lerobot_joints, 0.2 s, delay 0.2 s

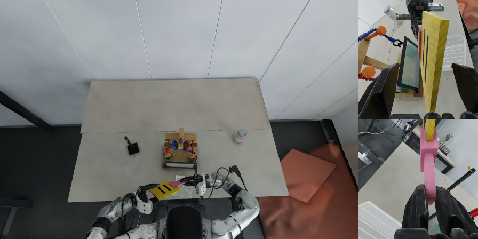R joints -55 -62 71 -1 29 -50 24, 215 5 148, -4 100 -8, 77 8 63, 8. L joints 130 79 103 -38 -37 -49 -15, 158 112 208, 40 -81 -43, -79 -6 -62, 55. Camera 78 22 1104, 44 1 -90, 3 -100 1
{"right_j1.pos": -54.8, "right_j2.pos": -62.2, "right_j3.pos": 70.8, "right_j4.pos": -1.2, "right_j5.pos": 29.3, "right_j6.pos": -49.8, "right_j7.pos": 24.3, "right_grip.pos": 10, "left_j1.pos": 130.4, "left_j2.pos": 78.6, "left_j3.pos": 103.1, "left_j4.pos": -38.4, "left_j5.pos": -36.6, "left_j6.pos": -49.4, "left_j7.pos": -15.1, "left_grip.pos": 67}

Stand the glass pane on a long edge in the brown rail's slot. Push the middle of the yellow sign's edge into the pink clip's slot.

{"right_j1.pos": -54.9, "right_j2.pos": -62.5, "right_j3.pos": 70.9, "right_j4.pos": -2.1, "right_j5.pos": 29.4, "right_j6.pos": -48.5, "right_j7.pos": 23.8, "right_grip.pos": 0, "left_j1.pos": 130.1, "left_j2.pos": 72.4, "left_j3.pos": 95.4, "left_j4.pos": -28.2, "left_j5.pos": -39.8, "left_j6.pos": -66.4, "left_j7.pos": -22.5, "left_grip.pos": 68}
